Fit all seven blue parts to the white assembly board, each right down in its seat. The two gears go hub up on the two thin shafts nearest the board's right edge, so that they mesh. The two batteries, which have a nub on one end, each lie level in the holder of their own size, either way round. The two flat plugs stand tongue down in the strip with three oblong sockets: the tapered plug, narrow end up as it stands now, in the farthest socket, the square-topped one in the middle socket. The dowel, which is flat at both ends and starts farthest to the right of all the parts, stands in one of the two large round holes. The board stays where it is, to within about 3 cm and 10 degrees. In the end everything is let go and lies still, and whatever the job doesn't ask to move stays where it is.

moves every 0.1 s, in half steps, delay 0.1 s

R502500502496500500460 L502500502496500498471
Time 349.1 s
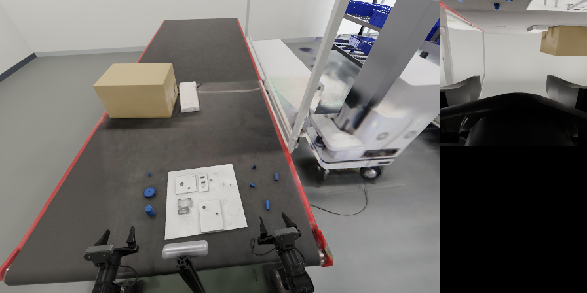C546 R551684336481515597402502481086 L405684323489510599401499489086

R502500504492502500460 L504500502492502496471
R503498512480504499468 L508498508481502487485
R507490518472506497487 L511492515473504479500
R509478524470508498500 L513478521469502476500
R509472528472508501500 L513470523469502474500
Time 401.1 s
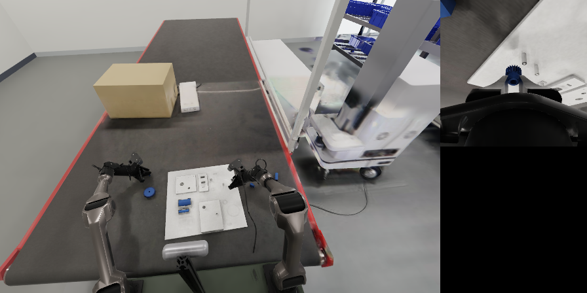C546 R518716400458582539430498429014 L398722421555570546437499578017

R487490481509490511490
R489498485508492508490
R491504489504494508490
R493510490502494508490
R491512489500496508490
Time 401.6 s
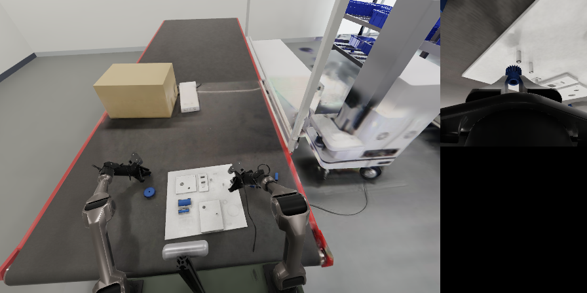C546 R517716399454577543433501426014 L398722421555570546437499578016

R491510489498496506490
R491508489496496506490
R489508487494496506490
R489508487494494506490
R489508487494496506490
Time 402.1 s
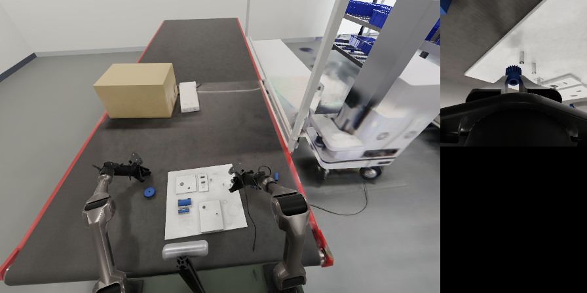C546 R518716399454577545432503427014 L398722421555570546437499578016

R489508487494496506490
R489506487494496506490
R491504489494496506490
R492502494496496504490
R496502498
hold
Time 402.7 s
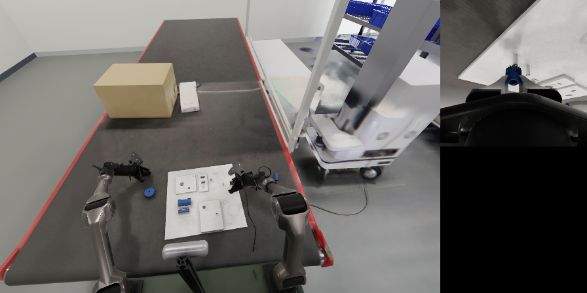C546 R516718397451577542434499425014 L398722421555570546437499578016

hold
R500496502
R500496502
hold
hold
hold
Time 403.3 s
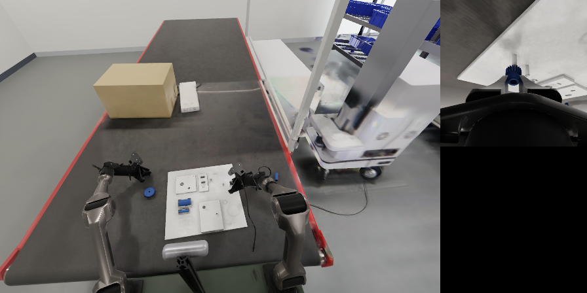C546 R516717398451577542434499425014 L398722421555570546437499578016

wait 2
R500504500
R502508500
R500512498
R500514498
R498514498
R498516496
R498514496
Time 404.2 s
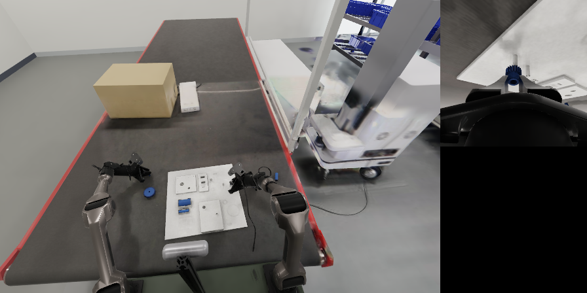C546 R516718398451576542434499425014 L398722421555570546437499578016

R496514498
R496512500
R496512500
R496508502498500496490
R496508504498500494490
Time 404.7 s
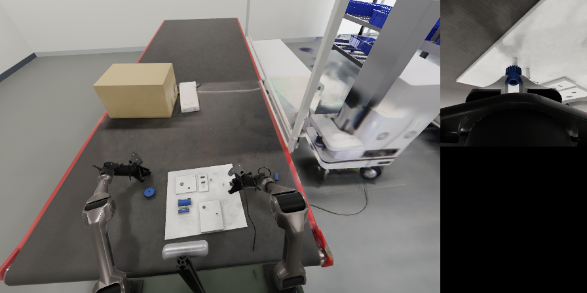C546 R516719398451576542434498425014 L398722421555570546437499578016

R500506508497502488490
R503504512495504484490
R505502514495506484490
R505500516497506484490
R505498520497506482490
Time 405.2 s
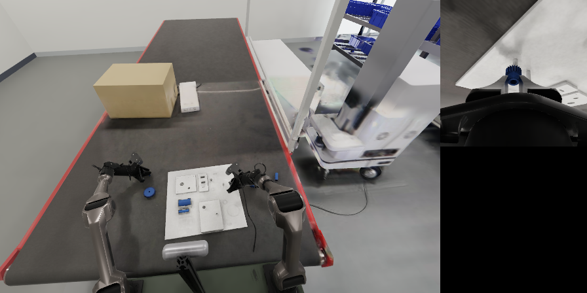C546 R515720399457582537434499425014 L398722421555570546437499578016

R503494524497506482490
R505492524501506486490
R505492524503504486490
R503494528503504486490
R501494528503504486490
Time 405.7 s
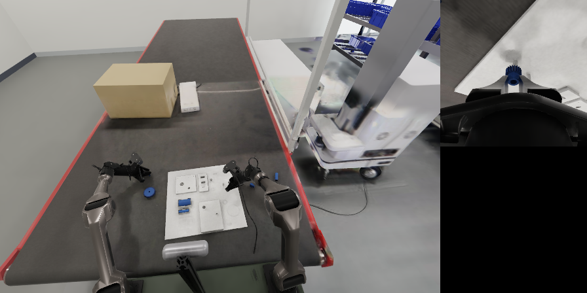C546 R515721399465589530434499425014 L398722421555570546437499578016

R501496528503504486490
R503500528507502488490
R503502528509502490490
R503502522508502494490
R503502518508502498490
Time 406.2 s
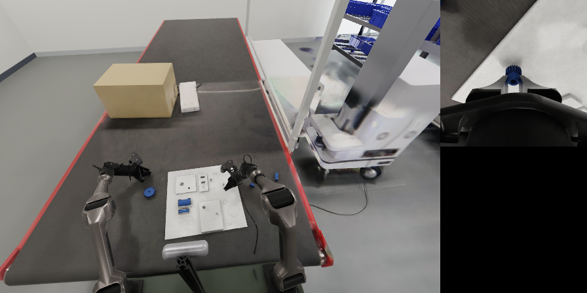C546 R515723399472593524434499425014 L398722421555570546437499578016

R501502514506502500490
R501502510
R500504506504500500490
R500506502502500500490
R500508500500500500490
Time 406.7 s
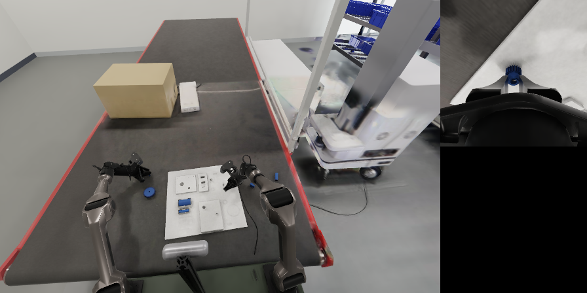C546 R515724399472593523433498425014 L398722421555570546437499578016

R500506500
R498506500
R498504500
R500504502
R500504500
R498504500
R498504500
R498504500
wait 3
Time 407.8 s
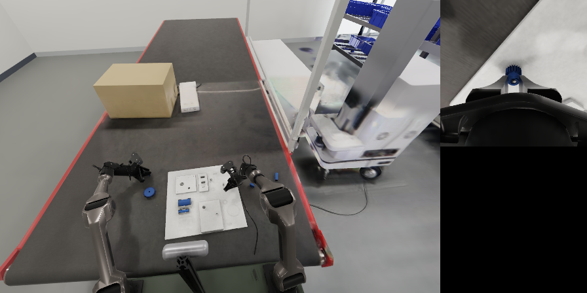C546 R515725399471593523433498426014 L398722421555570545437499578016

R500500502500500500516 L500492500
R500500502500500500516 L500484500
R500500502500500500511 L504468498500498500490
R500494504 L508454498500496500490
R500484506 L526454497502490500490
R502480506 L542460496500484500490
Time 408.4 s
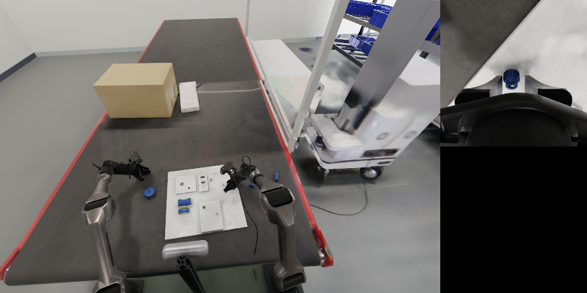C546 R515726398472593522433497425028 L398719420554571546436499577016

R502472506 L560476497500478500490
R502464506 L566484501502472500490
R504456506 L574486502502466500490
R506452506 L576486502502464502490
R506458506 L560488503502468502490
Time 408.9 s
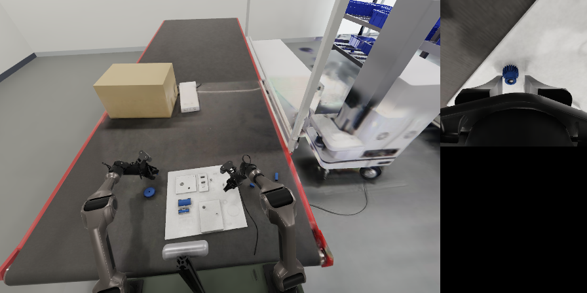C546 R514723398472593521434497425028 L415715418546572552424501565016

R518466507502500500508 L558488503504468502490
R530470506502498498508 L560490503502466502490
R534474506 L554490503502468504490
R544478506502496498500 L554490503504468504490
R552482505502494496500 L550490503504468508490
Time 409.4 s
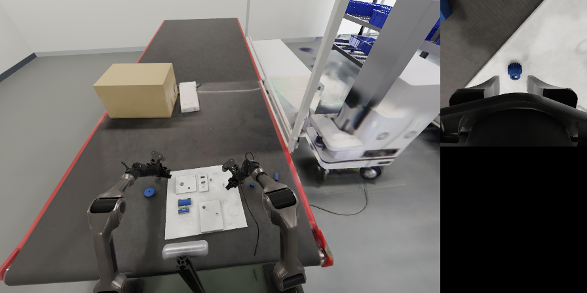C546 R518720398472594520435497424036 L431714416535573558413503549016

R560486501500494496500 L544490504506470508490
R562488497500494496500 L538488508506474508490
R560490495498492496500 L527486511510478509490
R556492493498492498500 L523484513512478509490
R552492493498494498500 L521480517513480511490
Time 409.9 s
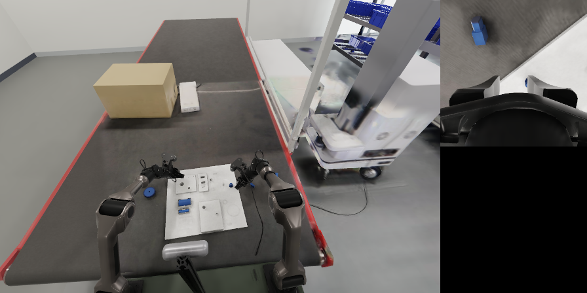C546 R530720398474595519439499421036 L442715414524577559406504533016

R548492495498494498500 L523478517514482509490
R544492494 L527474521516484509490
R542492492498494498500 L531470526518486507490
R540492492 L537470524518486507490
R538492492496496500500 L541476522516486509490
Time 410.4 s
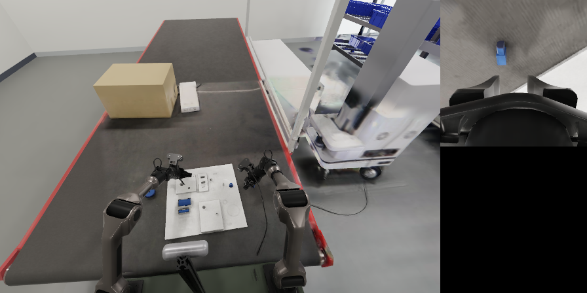C546 R539720398475595518442500419036 L449714413513578561402502518016

R536494492496496500500 L553480519516484509490
R532496492496496500500 L561482519514482509490
R526498495 L571482518514480509490
R520500495498496500500 L569480516514482509490
R516502495 L557482515514486509490
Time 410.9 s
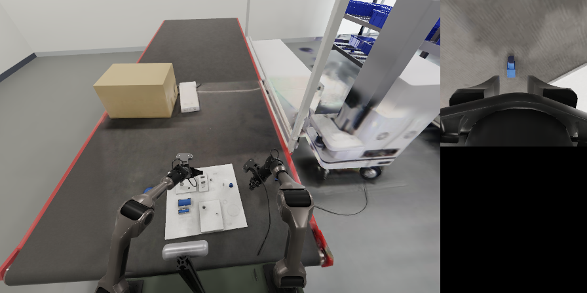C546 R545720397475596516444500417036 L462714412499579562400499499016

R512504495 L545482518512488509490
R508506494 L533482520511492511490
R506508494 L525482521513494513490
R504510494 L517482521513496513490
R504510492 L511480523515500513490
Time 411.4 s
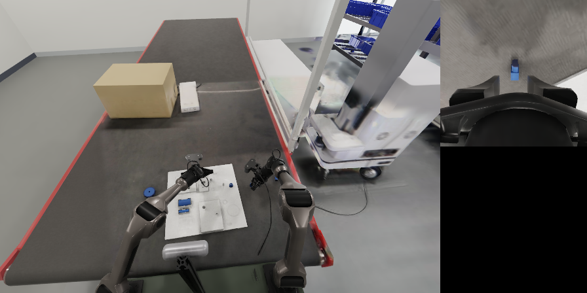C546 R546720397476596517445501416036 L472714411492580560401499488016

R504508494 L507480524515502513490
R502508496 L505482524515502513490
R502508496 L505484524515502513490
R502508496 L505484524515502513490
R502506496 L501482526515502513490
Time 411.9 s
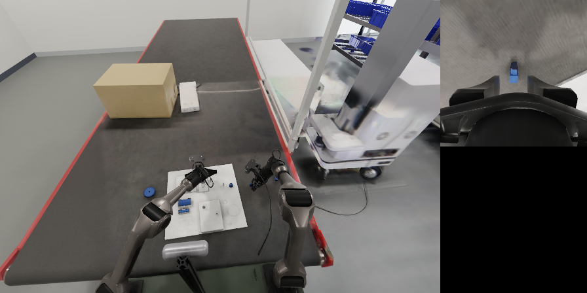C546 R547721397475596516445499416036 L475716410490580559401499484016

R502504498 L495478528517504513490
L491474528517506513490
L489472527517508513490
L489474527517508513490
L489474527517508513490
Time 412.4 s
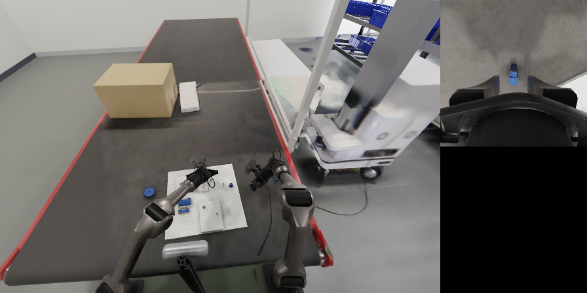C546 R547722396475596515445499417036 L476716411488580559402498483016

L491476526515506513490
L493480520511506511490
L493486514508504508490
L498490508506502504490
L500494506
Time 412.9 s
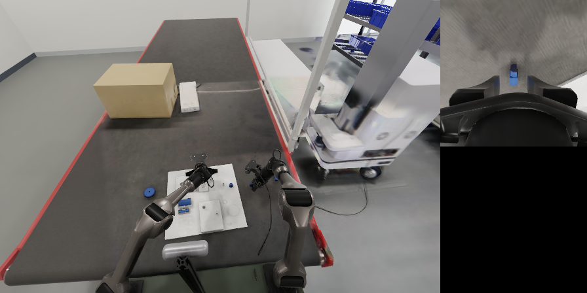C546 R547722396475596515445499417036 L474714413486575564401495485016

L500496502
hold
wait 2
R498510498 L502508500
R498518498 L502514500
R498524500 L502518500
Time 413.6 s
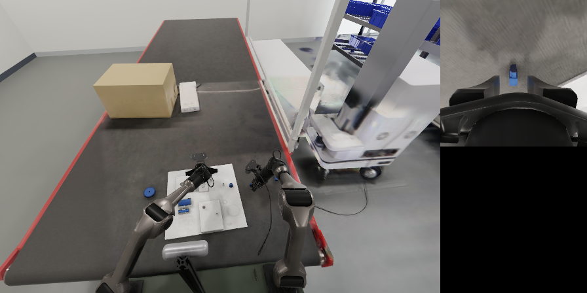C546 R547722396475596515445498417036 L475713414486575565401495485016

R498518502 L500518498
R500514504 L498520496
R500514504 L498522496
R500516504 L498522498
R500518504 L498522498
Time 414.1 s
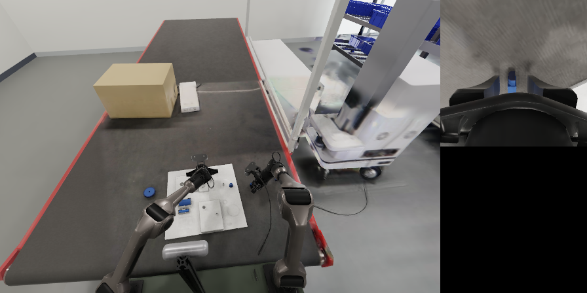C546 R547726396474596514445498417036 L475715414487574566401495485016

R500516502 L498522496
R500510502 L498518496
R500504502 L496514496
L496510496
L496510496
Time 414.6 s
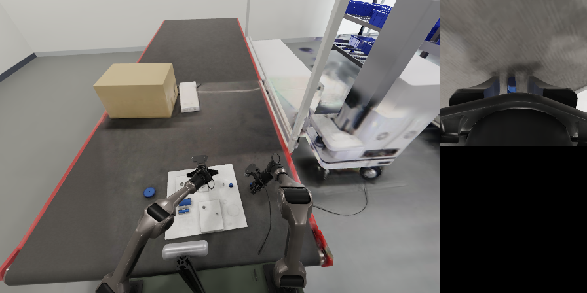C546 R547728396474596514445498417036 L475717414487574566401495485016

L496508496
L496508496
L496506498
L498504498
hold
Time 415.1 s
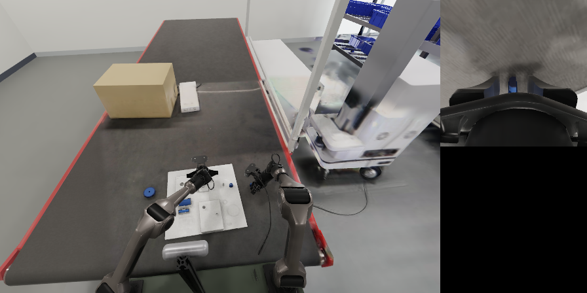C546 R547728396475596515445498417036 L475718414486575565401495485016

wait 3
R498498500498498498464 L496504500
R498500500498498498464 L494510500
R500498500498500500480 L494510500
R502498502500500500491 L494510500498500498490
R502498502500500500491 L494514496
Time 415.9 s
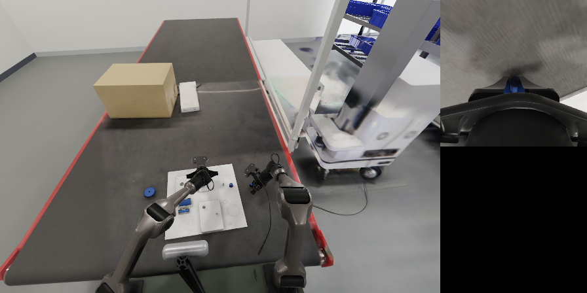C546 R546728396475596515445499416010 L475719414487574566401495486016

R502500502500500500491 L494516494
L496518494
L494520494
L496522494
L500524494
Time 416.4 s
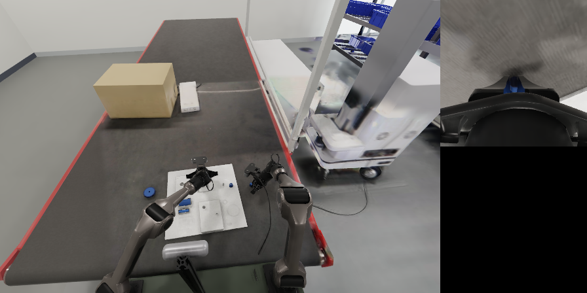C546 R546728397475596515445499416010 L475719414488574566401496486016

L502524498
L504524500
L502522500
L500510500
L500508500
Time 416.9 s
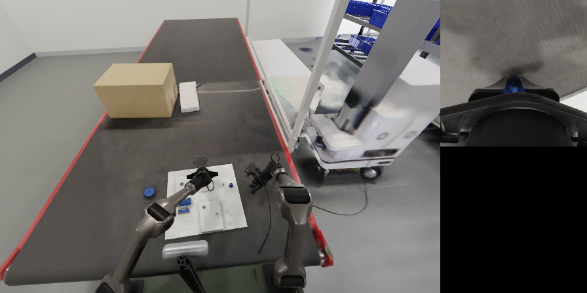C546 R546728397475596515445499416010 L475721414487574566401495486016

L500508500
L500508500
L500508498
L500508498
L500508500
L500508500
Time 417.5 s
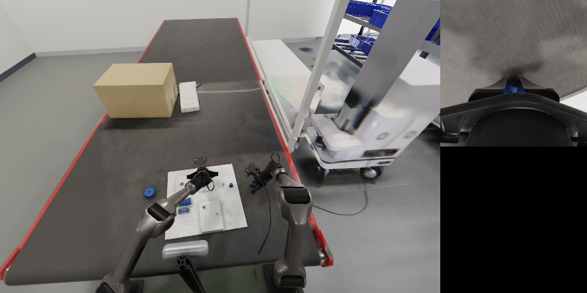C546 R547728397475596515445499416010 L475721414487575565401495486016

L500508498
L500506498
L500506500
L500506500
L500506500
L500506500
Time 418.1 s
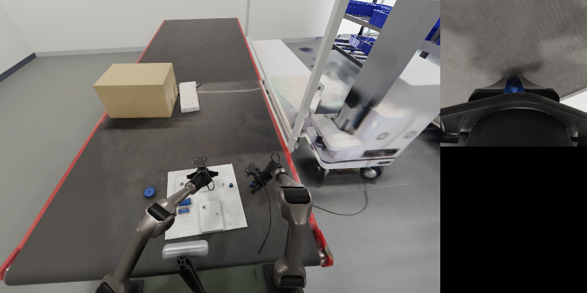C546 R547728397475596515445499416010 L475721414487575565401495485016

L500506498
L502504498
L500504500
L500504500
L500504500
L496502496
L490498493
L488498491
L488498491
L488498491
L490502491
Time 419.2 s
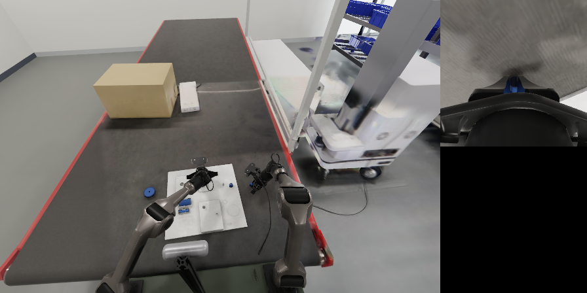C546 R547728397475596515445499416010 L475721414489575565401497486016

L494506492
L498506494
L502506498
L502506500
L504506500
L502504500
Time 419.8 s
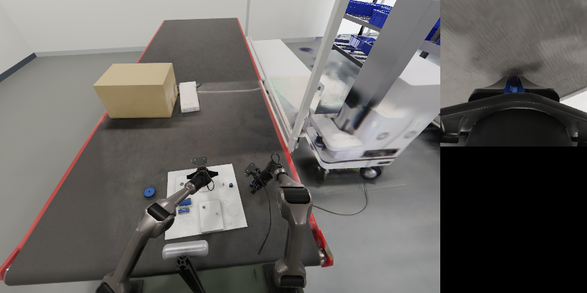C546 R547728397475596515445499416010 L475721414487575565401496485016

L500504500
L498504500
L496504498
L498504498
L498504498
L498504498
L498504498
L500504496
L498504498
L498504498
L498504498
L500500498500504502490
L500494500500506502490
L500496500500510502490
L502498500500514500490
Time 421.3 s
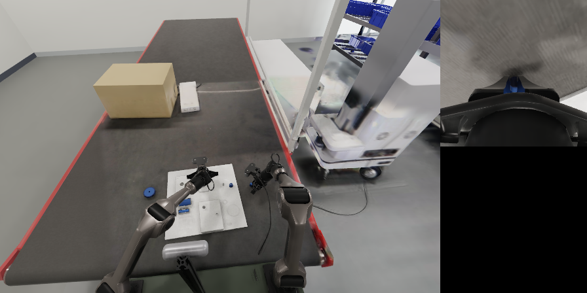C546 R547728397475596515445499416010 L475721414487575565401495486016

L502498500500514500490
L504500500502514500490
L504502498502508502490
L506502496502500502490
L504504498500496502490
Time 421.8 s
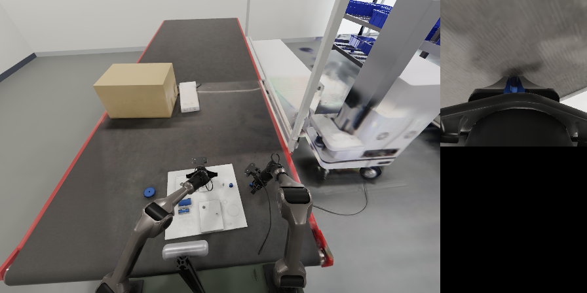C546 R547728397475596515445499416010 L475721414491575565400496491016

L500504500500492502490
L500504500500490500490
L500504498500492500490
L500504498
L500504498
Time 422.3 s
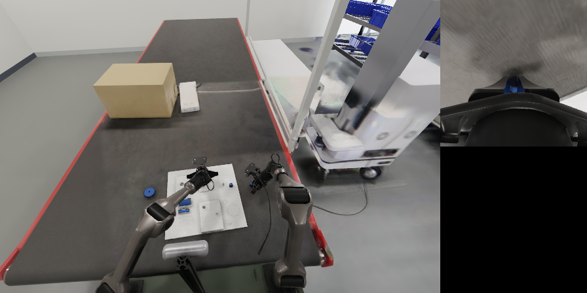C546 R547728397475596515445499416010 L475721414488575565401496486016

L500504498
L500504498
L500504498
L500504498
L500504498
L500504498
R500490500 L500502498500500502516
R500482500 L500500500500500500516
R494462500 L500500500500500502512
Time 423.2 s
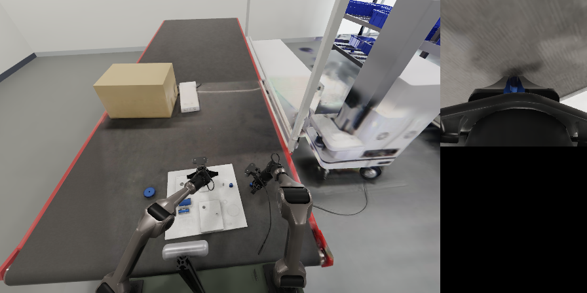C546 R547728396475596515446499416010 L475723414487576564401495486030

R490444501502500504491 L502486502
R462438504505498514491 L502480500
R436440505507492524491 L500472500
R430450504507492526491 L500470498
R418452504508488530491 L498456498502500498500
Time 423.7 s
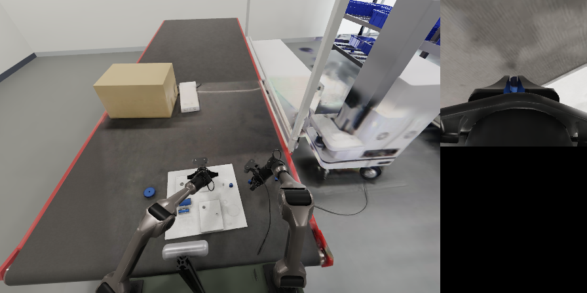C546 R541720397467593515448495415010 L475723414488576564401495487030

R412452505510488533491 L498442498502500496500
R410450505510488533491 L498432498
R408448505510488535491 L498420496499504488520
R406446505508488536491 L498408496497508478520
R410450503508488536491 L498406496497510474509
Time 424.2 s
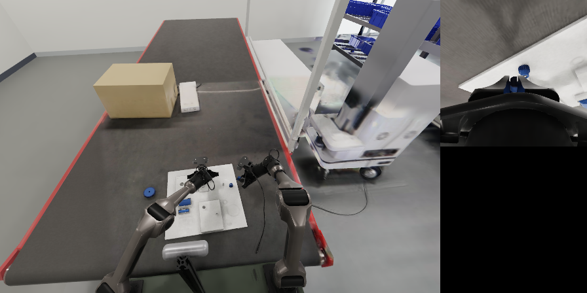C546 R525713399448584517457491410010 L477718412493580560401499489050

R406452501506488536491 L494408494496512470500
R404454499506486538491 L498412492494514468500
R414458499504488534491 L502422492496512470500
R414456499504488536491 L505416490496514466500
R408452499504488538491 L505412486494516460500
